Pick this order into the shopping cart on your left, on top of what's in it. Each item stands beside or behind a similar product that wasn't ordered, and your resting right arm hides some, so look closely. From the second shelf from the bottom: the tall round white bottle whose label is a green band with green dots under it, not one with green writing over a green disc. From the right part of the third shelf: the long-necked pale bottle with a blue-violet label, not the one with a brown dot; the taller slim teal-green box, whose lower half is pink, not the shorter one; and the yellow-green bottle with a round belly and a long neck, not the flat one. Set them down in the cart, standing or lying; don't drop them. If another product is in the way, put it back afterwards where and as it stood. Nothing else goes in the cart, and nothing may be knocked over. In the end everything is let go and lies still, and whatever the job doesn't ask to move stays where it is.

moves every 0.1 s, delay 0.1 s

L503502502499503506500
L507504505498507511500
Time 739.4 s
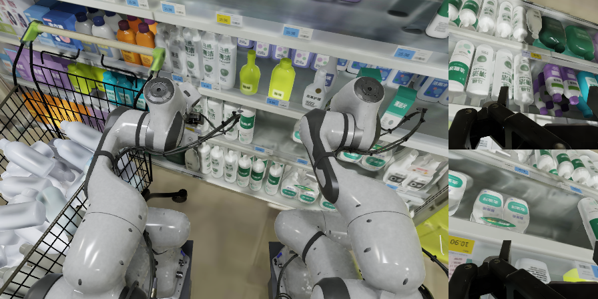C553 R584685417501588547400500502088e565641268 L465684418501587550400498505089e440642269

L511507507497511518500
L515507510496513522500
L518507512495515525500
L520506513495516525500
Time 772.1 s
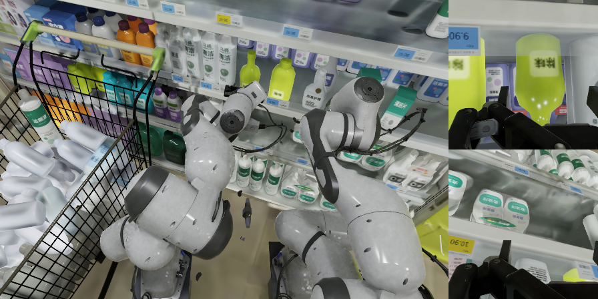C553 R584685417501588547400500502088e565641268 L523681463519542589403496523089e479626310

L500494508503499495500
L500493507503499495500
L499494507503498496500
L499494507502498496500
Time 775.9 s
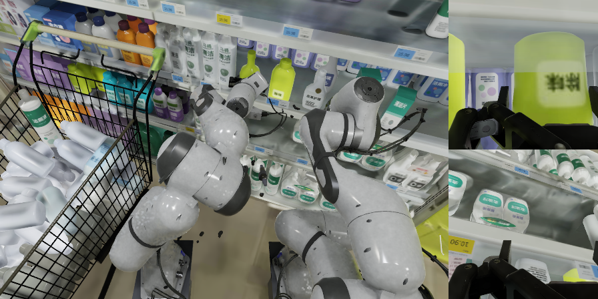C553 R584685417501588547400500502088e565641268 L527689485519541589402498522089e490629333

L500498504
L500498503
L500499502
hold
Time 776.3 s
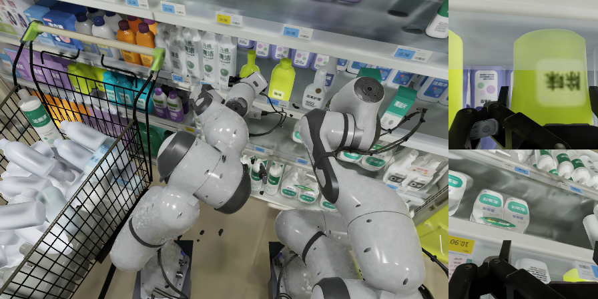C553 R584685417501588547400500502088e565641268 L527689486520540590402499522089e490629334

hold
hold
L500499500500500499460
L500499500500500500460
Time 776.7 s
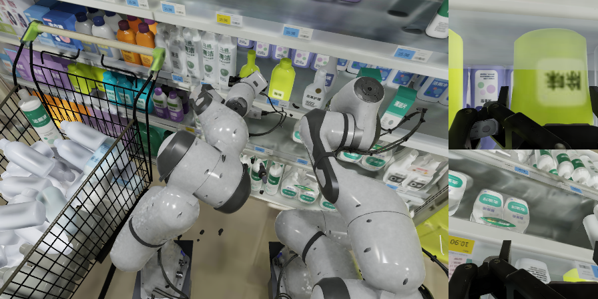C553 R584685417501588547400500502088e565641268 L527689486520540590402500522087e490629334

L500499500500500500460
L500500500500500500460
L500500500500500500460
L500500500500500500460
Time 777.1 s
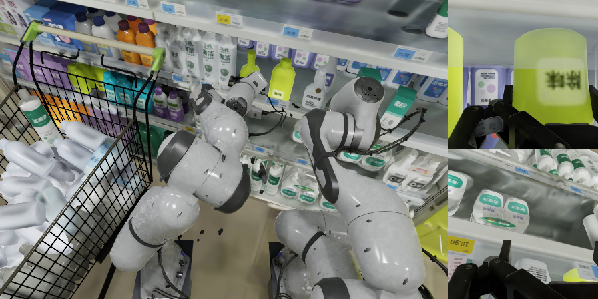C553 R584685417501588547400500502088e565641268 L527688486520539590402500522081e490629334

L500492501499500500490
L501485502497500501490
L501477504496500502490
L502470506494500503490
L502463504495501503490
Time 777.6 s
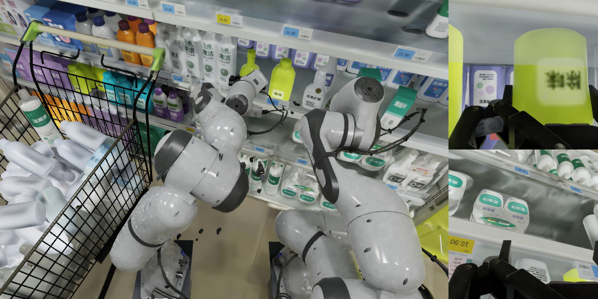C553 R584685417501588547400500502088e565641268 L527688487519542589402501521081e488628334

L501459503495501503490
L497461495496502503490
L495464488496502503490
L490472475498502503490
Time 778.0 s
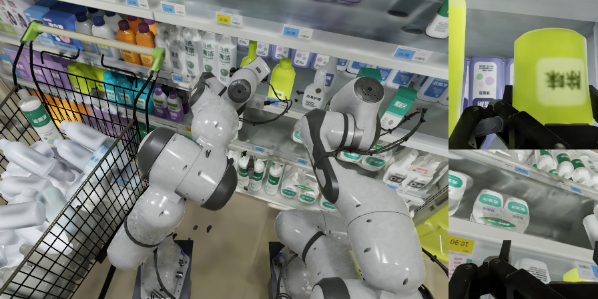C553 R584685417501588547400500502088e565641268 L527679487518546587402501520081e480624332

L487480465499502503490
L483486456500501503490
L484491464
L482490462502499503490
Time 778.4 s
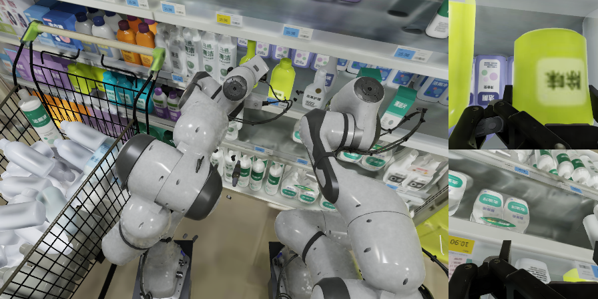C553 R584685417501588547400500502088e565641268 L525675478520549585403501522081e473620325

L479487460503499503490
L476484454504498503490
L472482450504497502490
L468480448503496501490
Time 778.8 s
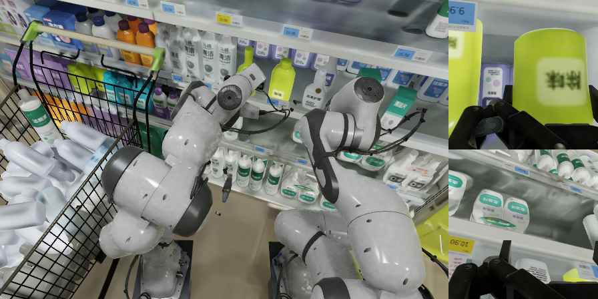C553 R584685417501588547400500502088e565641268 L522677468521550584403502524081e468620316

L465479448503495501490
L462477449501493500490
L459477450500492499490
L458476450499492498490
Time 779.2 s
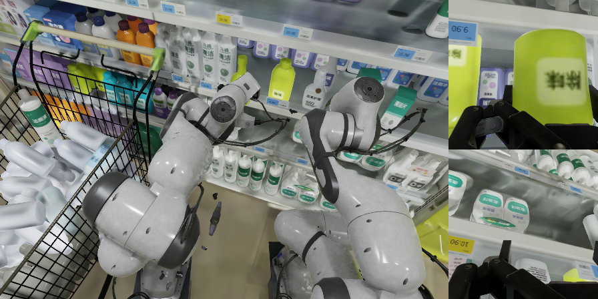C553 R584685417501588547400500502088e565641268 L516676456519552584402503520081e462622302

L456476451498491497490
L454476452498491496490
L454477453497491496490
L454478454496491495490
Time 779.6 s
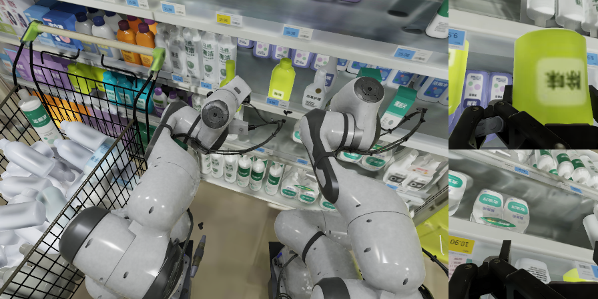C553 R584685417501588547400500502088e565641268 L505674445513556582401506511081e455628288

L454479454496491494490
L455479455495492493490
L455480455495492492490
L456480456495492492490
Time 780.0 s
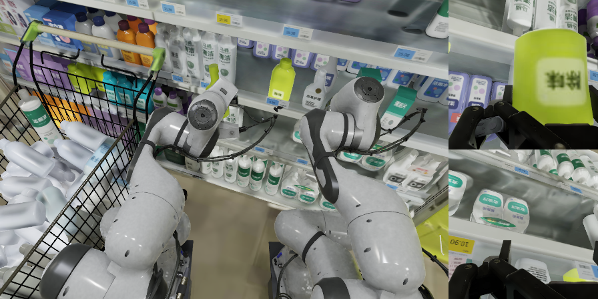C553 R584685417501588547400500502088e565641268 L493671435507561579401511501081e448637275

L457481456495492491490
L457482457494492491490
L458483457494492491490
L459484458494493490490
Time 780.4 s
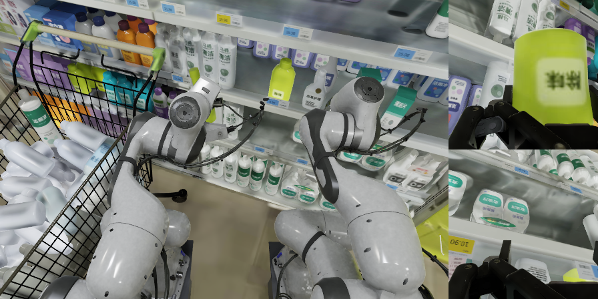C553 R584685417501588547400500502088e565641268 L481668425503567574402516490081e444647266

L460485459495493490490
L459485460495492490490
L459485461495492490490
L458485462494491490490
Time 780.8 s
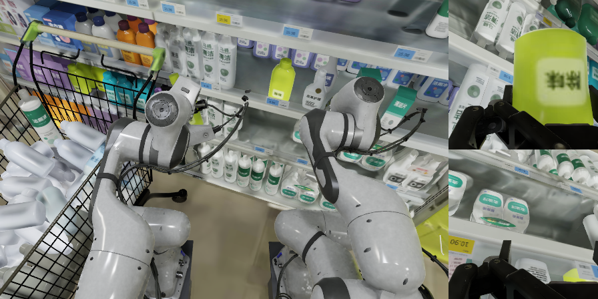C553 R584685417501588547400500502088e565641268 L469667416502572569405523480081e442656260

L457484462494491490490
L458483462494491491490
L458482463495491491490
L457483463495491492490
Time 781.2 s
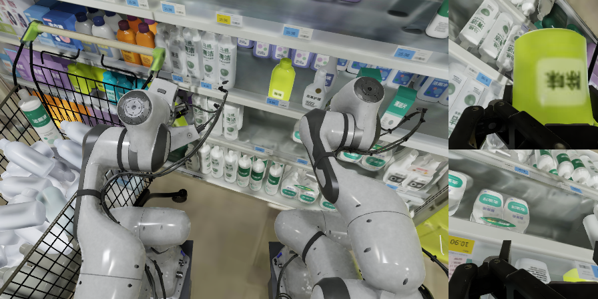C553 R584685417501588547400500502088e565641268 L457666407503578563410529468081e444663256

L456484463495491492490
L456485463494491492490
L456485463494491492490
L457486463494491492490
